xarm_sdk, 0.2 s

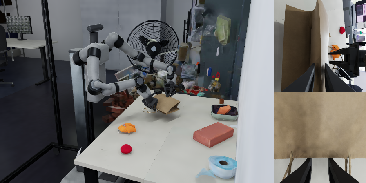R 448 -39 79, 21 42 -88, 88 -48 -2, 24. L 517 90 133, 6 -89 -46, -25 -46 85, 15. Camera 921 -1652 822, -32 88 -34, 94 35 0
right.set_servo_cartesian([448.2, -39.0, 79.3, -178.9, -28.3, 60.9])
right.set_gripper_position(225)
left.set_servo_cartesian([517.3, 89.9, 132.7, 118.3, -14.2, -3.8])
left.set_gripper_position(143)

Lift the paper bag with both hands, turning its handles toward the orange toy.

right.set_servo_cartesian([454.0, -37.9, 47.4, -180.4, -29.0, 61.3])
left.set_servo_cartesian([515.9, 83.2, 99.5, 117.4, -14.0, -4.2])
left.set_gripper_position(0)
